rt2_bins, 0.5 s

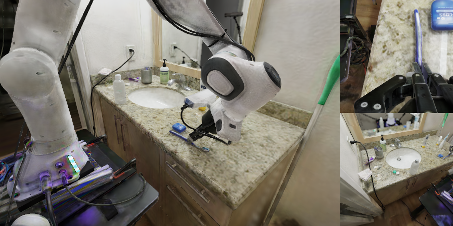R 350 -281 19, -1 59 -81, 100 -1 -3, 9. Camera -77 -568 386, 65 61 -45, 68 -73 1

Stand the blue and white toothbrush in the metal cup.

0 128 128 128 128 128 128 254
